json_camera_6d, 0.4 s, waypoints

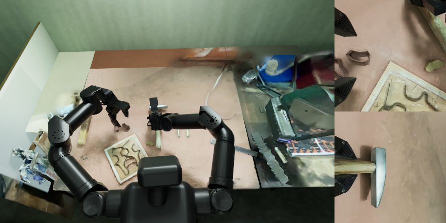R -77 21 1323, -5 -12 99, 99 -10 4, 26. L -279 62 1251, 21 63 75, -49 73 -48, 74. Camera 1155, -2 -55 -83
{"right": {"position": [-0.077, 0.021, 1.323], "rotation": [-0.094, -0.987, -0.129, 0.994, -0.099, 0.039], "gripper": 0.026}, "left": {"position": [-0.279, 0.062, 1.251], "rotation": [0.848, 0.262, -0.462, -0.486, 0.732, -0.477], "gripper": 0.074}}

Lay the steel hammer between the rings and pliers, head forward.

{"right": {"position": [-0.075, 0.032, 1.339], "rotation": [-0.087, -0.988, -0.127, 0.994, -0.094, 0.051], "gripper": 0.040}, "left": {"position": [-0.279, 0.062, 1.251], "rotation": [0.847, 0.262, -0.462, -0.486, 0.735, -0.473], "gripper": 0.074}}
